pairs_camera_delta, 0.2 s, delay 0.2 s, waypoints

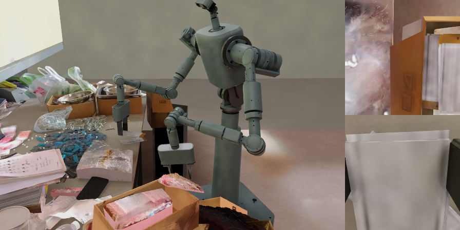R -297 98 1958, 1 94 34, 31 -33 89, 57. L 41 282 1530, 16 82 55, 98 -8 -18, 79. Base. Head -6 55. Camera 821, 0 -94 -34

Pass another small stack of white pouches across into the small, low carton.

R: position x=+40 y=-9 z=-35 rotation rx=+0.0 ry=+28.6 rz=+10.5 grip=-11 | L: position x=-70 y=-56 z=+65 rotation rx=+1.9 ry=-8.8 rz=+0.2 grip=+4 | base forward=+0 left=+0 turn_left=+0.0
